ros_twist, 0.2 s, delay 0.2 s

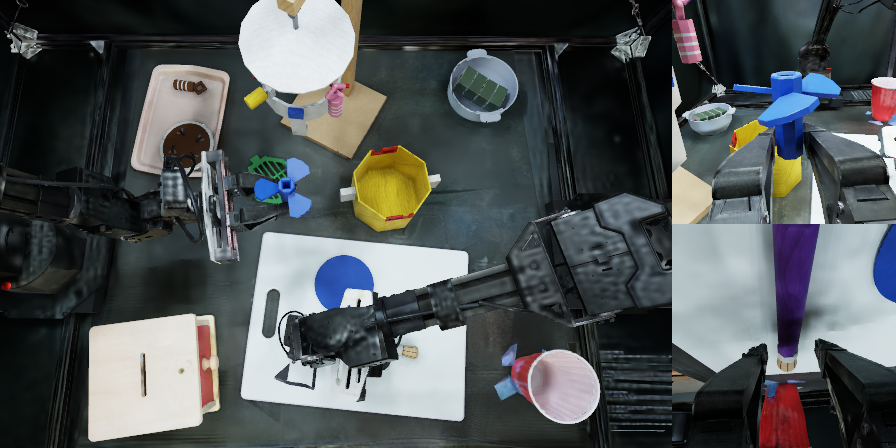R -149 -85 28, -7 -50 -86, 99 -17 1, 35. L 54 56 187, 13 -99 10, -99 -13 -1, 17. Camera -117 2 721, 24 -2 -97, -1 -100 1

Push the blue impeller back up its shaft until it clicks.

right_twist: {linear: {x: 0.025, y: 0.043, z: 0.112}, angular: {x: 0.12, y: -0.04, z: -0.03}}
right_gripper: {position: 0.040}
left_twist: {linear: {x: 0.076, y: 0.093, z: -0.056}, angular: {x: -0.06, y: 0.01, z: -0.19}}
left_gripper: {position: 0.000}
